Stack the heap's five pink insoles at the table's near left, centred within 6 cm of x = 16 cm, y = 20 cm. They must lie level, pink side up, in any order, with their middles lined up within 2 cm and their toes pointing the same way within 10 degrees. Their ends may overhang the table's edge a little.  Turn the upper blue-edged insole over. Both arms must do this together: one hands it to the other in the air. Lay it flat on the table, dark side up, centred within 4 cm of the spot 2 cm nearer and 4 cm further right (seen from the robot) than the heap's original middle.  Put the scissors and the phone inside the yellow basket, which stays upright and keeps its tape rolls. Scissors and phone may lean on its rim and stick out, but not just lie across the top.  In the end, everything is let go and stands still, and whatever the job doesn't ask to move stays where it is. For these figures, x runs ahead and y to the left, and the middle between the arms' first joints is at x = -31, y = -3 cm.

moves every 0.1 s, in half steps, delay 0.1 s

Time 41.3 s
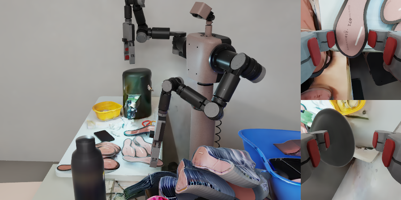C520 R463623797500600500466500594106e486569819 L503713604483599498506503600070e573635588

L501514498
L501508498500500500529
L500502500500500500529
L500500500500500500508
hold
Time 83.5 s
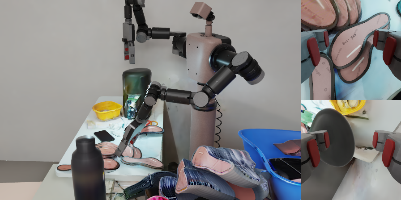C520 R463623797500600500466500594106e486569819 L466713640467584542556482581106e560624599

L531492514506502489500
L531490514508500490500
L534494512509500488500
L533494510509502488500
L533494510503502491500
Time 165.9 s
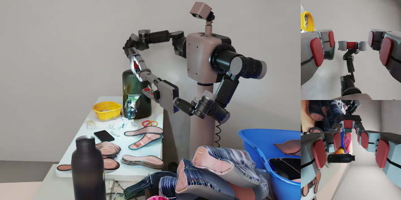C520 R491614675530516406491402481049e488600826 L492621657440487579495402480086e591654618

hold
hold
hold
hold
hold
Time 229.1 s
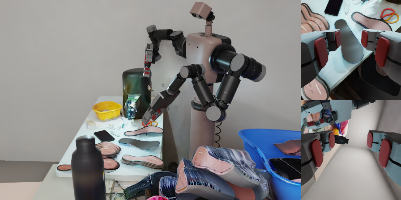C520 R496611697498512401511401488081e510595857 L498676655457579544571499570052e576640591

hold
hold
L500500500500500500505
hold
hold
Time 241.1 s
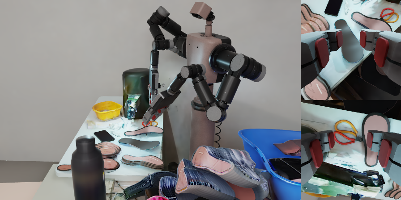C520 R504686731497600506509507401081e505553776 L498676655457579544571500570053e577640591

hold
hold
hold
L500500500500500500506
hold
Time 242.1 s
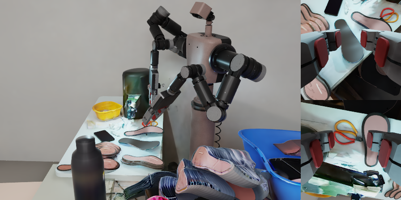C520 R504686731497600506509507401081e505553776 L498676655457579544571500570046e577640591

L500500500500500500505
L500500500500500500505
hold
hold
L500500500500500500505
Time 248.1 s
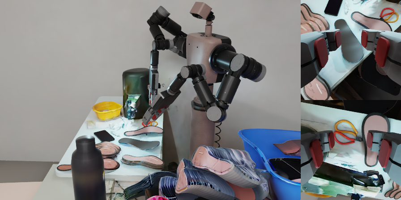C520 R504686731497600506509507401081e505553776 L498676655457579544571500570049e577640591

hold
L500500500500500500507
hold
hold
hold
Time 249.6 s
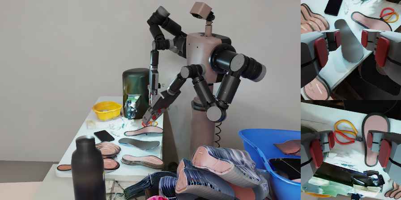C520 R504686731497600506509507401081e505553776 L498676655457579544571500570052e577640591

hold
L500500500500500500506
hold
hold
hold
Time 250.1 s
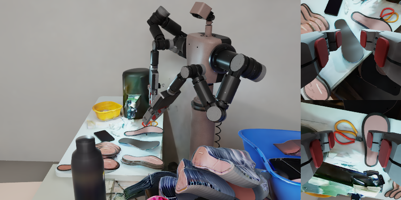C520 R504686731497600506509507401081e505553776 L498676655457579544571500570046e577640591

L500500500500500500506
hold
hold
hold
L500500500500500500507
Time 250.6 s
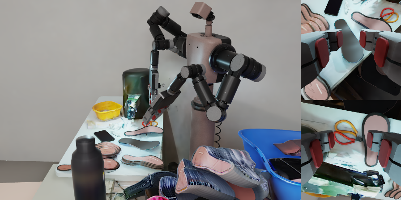C520 R504686731497600506509507401081e505553776 L498676655457579544571500570052e577640591

hold
hold
hold
L500500500500500500507
hold
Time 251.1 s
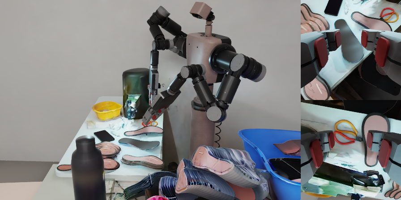C520 R504686731497600506509507401081e505553776 L498676655457579544571500570051e577640591

hold
L500500500500500500505
L500500500500500500505
hold
hold
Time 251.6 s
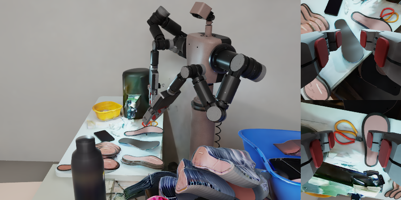C520 R504686731497600506509507401081e505553776 L498676655457579544571500570045e577640591

L500500500500500500507
hold
hold
hold
L500500500500500500506
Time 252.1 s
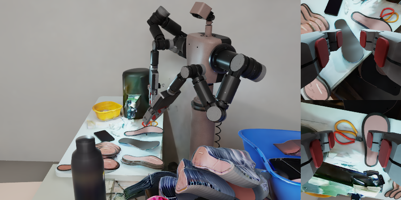C520 R504686731497600506509507401081e505553776 L498676655457579544571500570053e577640591

hold
hold
hold
L500500500500500500505
hold
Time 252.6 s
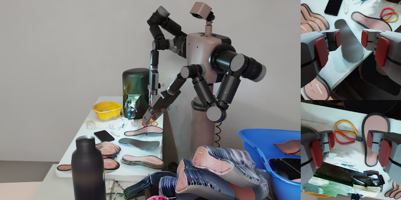C520 R504686731497600506509507401081e505553776 L498676655457579544571500570051e577640591

hold
L500500500500500500505
L500500500500500500506
hold
hold
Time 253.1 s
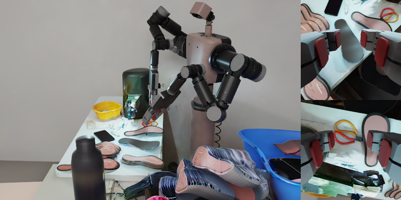C520 R504686731497600506509507401081e505553776 L498676655457579544571500570046e577640591

L500500500500500500505
L500500500500500500505
hold
hold
L500500500500500500505
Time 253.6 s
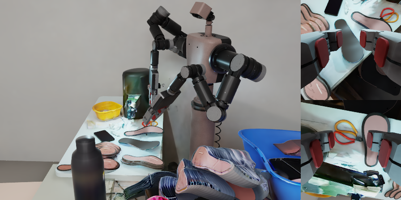C520 R504686731497600506509507401081e505553776 L498676655457579544571500570051e577640591

hold
hold
hold
L500500500500500500506
hold
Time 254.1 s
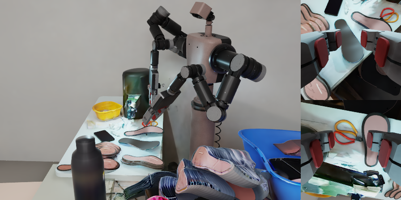C520 R504686731497600506509507401081e505553776 L498676655457579544571500570053e577640591

hold
hold
L500500500500500500508
hold
hold
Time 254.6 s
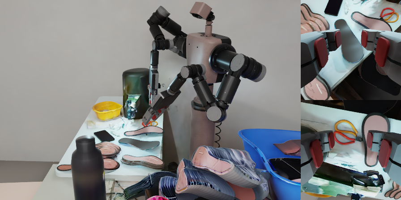C520 R504686731497600506509507401081e505553776 L498676655457579544571500570048e577640591

hold
L500500500500500500507
R491514497498502506460
R483526494497506509460
R469544491495510513467
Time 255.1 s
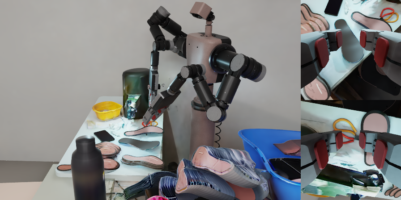C520 R502688729493600505506505400034e506554774 L498676655457579544571500570048e577640591

R457562491493514519473 L500500500500500500506
R452568491492514521500
R450570490494512521506
R460560494496508516500e485552471 L500500500500500500505
R465550496498504510506e467558492
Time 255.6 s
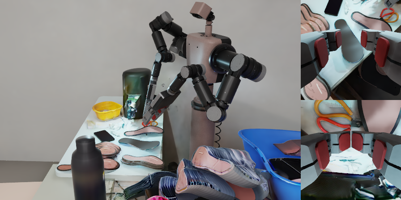C520 R489705727476597501494499400002e507560766 L498676655457579544571500570053e577640591

R474546495499504504506
R475546497
R477536498500500500506e471548509 L500500500500500500506
R482530498e469546514
R492518499499502497506
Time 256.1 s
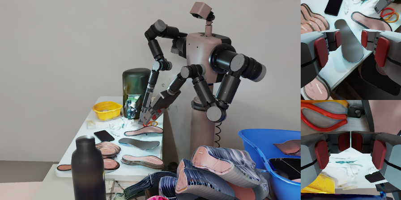C520 R482716725474596500492498400002e501572765 L498676655457579544571500570048e577640591

R500504500
R500500500500500500506 L500500500500500500507
R500500500500500500506
R500500500500500500505
R500500500500500500506
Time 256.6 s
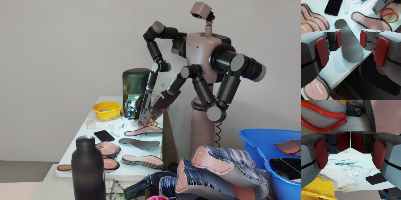C520 R482716725474597500492498400004e499574766 L498676655457579544571500570046e577640591

R500500500500500500506 L500500500500500500506
R500500500500500500505
R500500500500500500505
R500500500500500500506
R500500500500500500505 L500500500500500500506
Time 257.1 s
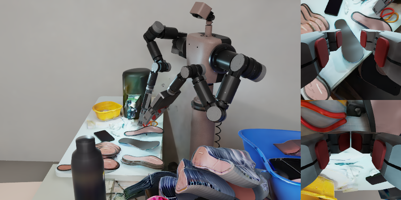C520 R482716725474597500492498400001e499574766 L498676655457579544571500570053e577640591

R500500500500500500506
hold
R500500500500500500506 L500500500500500500505
hold
R500500500500500500506
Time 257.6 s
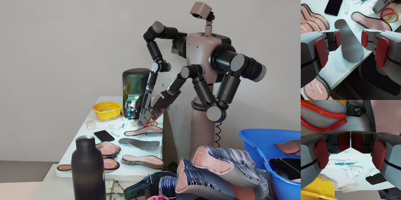C520 R482716725474597500492498400003e499574766 L498676655457579544571500570050e577640591

hold
R500500500500500500506 L500500500500500500506
R500500500500500500505
R500500500500500500506
R500500500500500500506
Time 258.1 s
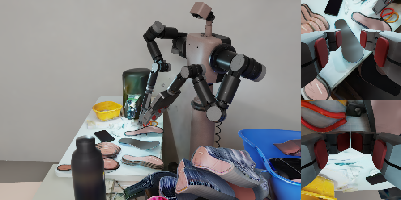C520 R482716725474597500492498400005e499574766 L498676655457579544571500570046e577640591

L500500500500500500508
R500500500500500500506
hold
R500500500500500500506
L500500500500500500506
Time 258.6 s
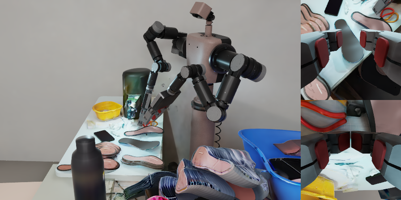C520 R482716725474597500492498400003e499574766 L498676655457579544571500570053e577640591

R500500500500500500506
hold
R500500500500500500506
R500500500500500500505 L500500500500500500506
R500500500500500500506
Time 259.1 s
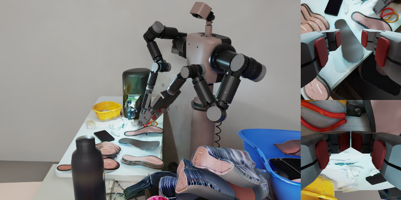C520 R482716725474597500492498400002e499574766 L498676655457579544571500570052e577640591

R500500500500500500505
R500500500500500500505
R500500500500500500505 L500500500500500500506
R500500500500500500505
R500500500500500500506
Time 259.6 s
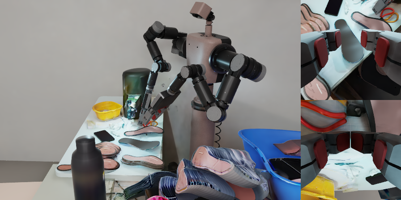C520 R482716725474597500492498400004e499574766 L498676655457579544571500570047e577640591

hold
R500500500500500500506 L500500500500500500505
hold
R500500500500500500506
R500500500500500500505 L500500500500500500505
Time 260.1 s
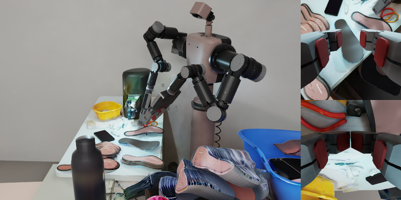C520 R482716725474597500492498400004e499574766 L498676655457579544571500570051e577640591

R500500500500500500506
R500500500500500500506
hold
R500500500500500500506 L502500501500500500506
hold
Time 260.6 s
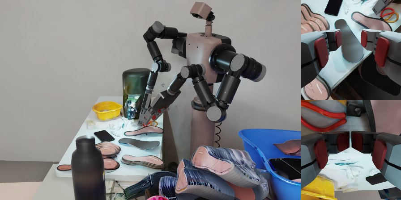C520 R482716725474597500492498400003e499574766 L498676655457579544571500570053e577640591

R500500500500500500506
hold
R500500500500500500506 L500500500500500500507
R500500500500500500506
R500500500500500500505
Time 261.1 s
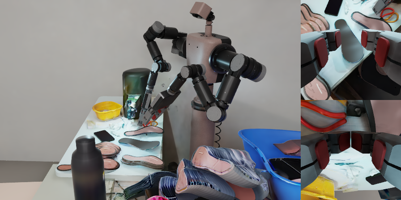C520 R482716725474597500492498400002e499574766 L498676655457579544571500570048e577640591

R500500500500500500505
R500500500500500500506 L500500500500500500505
R500500500500500500505
R500500500500500500505
R500500500500500500506
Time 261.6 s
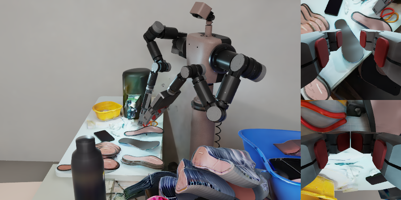C520 R482716725474597500492498400005e499574766 L498676655457579544571500570046e577640591

L500500500500500500506
R500500500500500500506
hold
R500500500500500500506
L500500500500500500505
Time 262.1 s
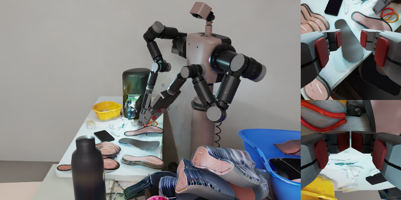C520 R482716725474597500492498400003e499574766 L498676655457579544571500570053e577640591

R500500500500500500506
hold
R500500500500500500506 L500500500500500500506
R500502500500500500505 L500500500500500500505
R500504500500500500506
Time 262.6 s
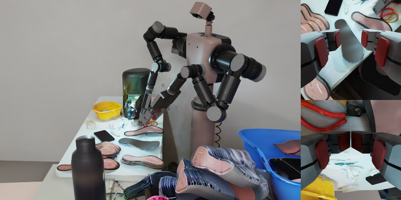C520 R482716725474597500492498400001e499575766 L498676655457579544571500570049e577640591

R500504500500500500506
R500504500e488520509 L500500500500500500507
R500506500500500500506e485524512
R502508501
R500506500500500500506
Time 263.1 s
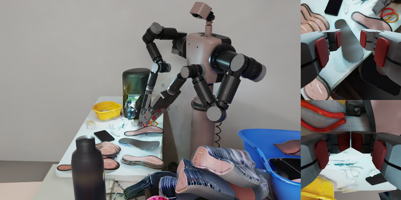C520 R482718725474597500492498400003e497577768 L498676655457579544571500570047e577640591

L500500500500500500506
R501502503500500500506
R503502503500500500505e490518509
R502504501500500500506e490520511 L500500500500500500505
R504506501500500500505 L500500500500500500505
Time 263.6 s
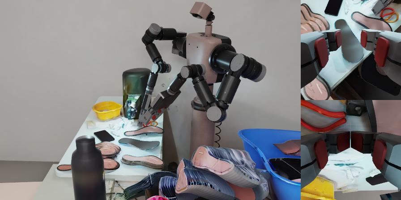C520 R482718725474597500492498400005e496579769 L498676655457579544571500570053e577640591

R503504503
R504502501500500500506
R504502501 L500500500500500500506
R503502503501500498506e493514508
Re492516510
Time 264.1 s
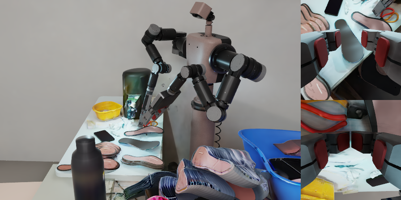C520 R483719726474597500492498400004e496581769 L498676655457579544571500570049e577640591

R504502501500500500506
R503502503500500500505 L500500500500500500507
R501502503501500498506
R501500503501500498505
R502500505500500500505
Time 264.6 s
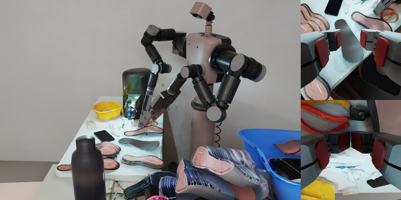C520 R483719727475597501492499400001e495582771 L498676655457579544571500570047e577640591

R502500505500500500505 L499500502500500500506
R503500503500500500506
R503500503500498500506e492508510
R502500505501498498505e491508512
R503502503499500497506 L500500500500500500505
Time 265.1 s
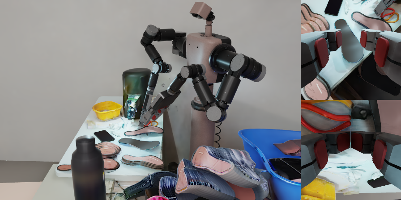C520 R484719728475597500493499400004e494583772 L498676655457579543571500570053e577640591

R501502503
R502500505501500498506
R503500503 L500500500500500500506
R501500504500500500506
R502500505500500500505
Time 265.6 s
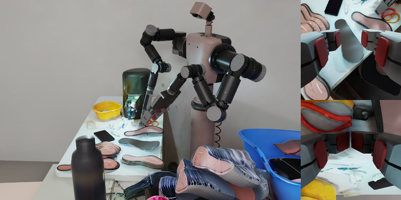C520 R485719729477597500493499400004e493583773 L498676655457579543571500570049e577640591

R503500503501500498506
R503502503501500498505 L500500500500500500506
R501502504
R502500505500498500506
R502500505
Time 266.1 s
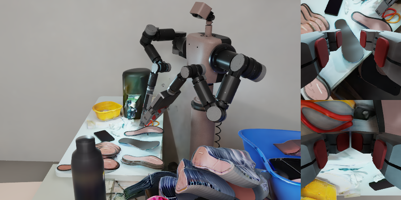C520 R486719730478598500494499400003e493582774 L498676655457579543571500570046e577640591

R501500503501500498506 L500500500500500500507
R501500503501500498505
R502502505500500500506
R502500505500500500506
R503500503 L500500500500500500505
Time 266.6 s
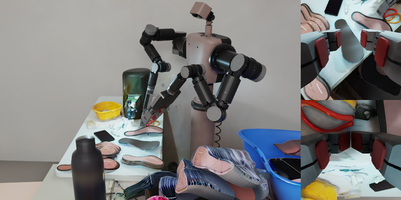C520 R486719731478598501494499400003e492582775 L498676655457579543571500570054e577640591

R501500503499500497506
R502500505
R502500505500500500506 L500500500500500500505
R503502503
R501502503501498498500
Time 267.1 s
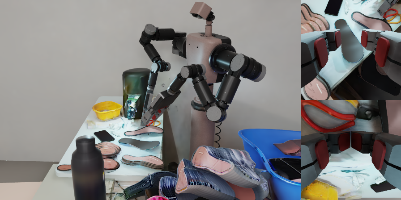C520 R487719732479598500494499400003e492582776 L498676655457579543571500570050e577640591

R501500504501498498506
R502500505500500500505 L500500500500500500506
R501500503 L500500500500500500505
R502500505501500498505
R502500505501500498505
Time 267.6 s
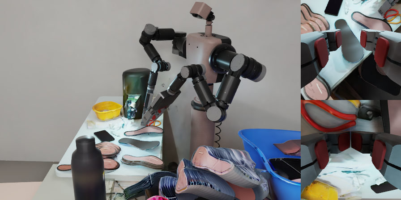C520 R488719733481598500495500400004e492582776 L498676655457579543571500570046e577640591

R501500503 L500500500500500500506
R503500503501498498505
R503502503501498498506
R501502504500500500506
R502500505500500500505 L500500500500500500508
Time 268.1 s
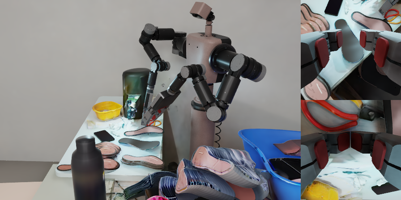C520 R488719734482598501496500400003e491581777 L498676655457579543571500570053e577640591

R503500503499500497505
R501500503499500497506
R501500504500500500506
R503500503500500500505 L500500500500500500505
R503500503
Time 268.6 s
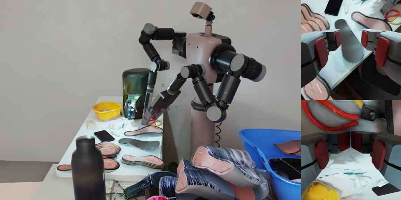C520 R489719735483598500496499400004e491581778 L498676655457579543571500570052e577640591

R502500505501498498500
R503502503 L500500500500500500505
R501500503 L500500500500500500505
R503500503
R504502506
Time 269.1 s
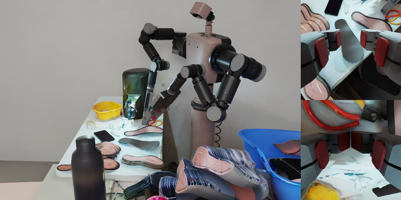C520 R490719736484599500497500400004e491581779 L498676655457579543571500570046e577640591

R503500503503500499500 L500500500500500500506
R503500503
R501500503501498498500
R503500503
R503500503 L500500500500500500507
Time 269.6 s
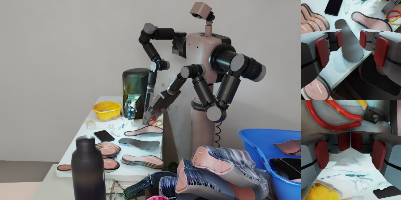C520 R490720737485599502498501400004e491580779 L498676655457579543571500570052e577640591

hold
R501500503
R503500503
R503502503501498498500 L500500500500500500506
R503502503
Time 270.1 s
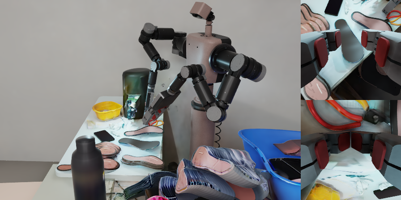C520 R491720738485599501499501400004e490580779 L498676655457579543571500570051e577640591

R503500503
R504500501503498499500 L500500500500500500505
R504500501 L500500500500500500505
R503500503
R503500503
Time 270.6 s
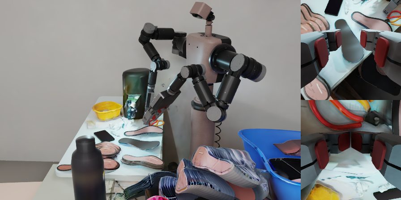C520 R492720738486599502500502400004e490580779 L498676655457579543571500570046e577640591

R503500503 L500500500500500500506
R503500503501498498500
R503500503
R504500501
R504500501502500501500 L500500500500500500507
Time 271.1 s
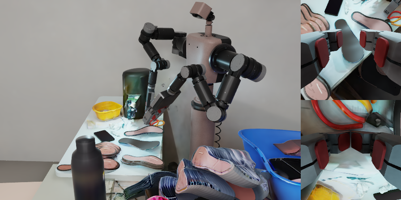C520 R493720739487599503501503400004e490580780 L498676655457579543571500570053e577640591

R503502503503498499500
R504502501
R504500501
R504500501 L500500500500500500506
R503500503503498499500
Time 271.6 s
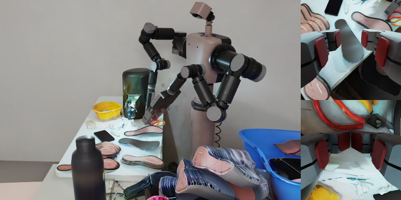C520 R494720740487599504502504400004e491580779 L498676655457579543571500570052e577640591

R503500503
R504500501
R504500501 L500500500500500500505
R506500502501498498500
R505500504
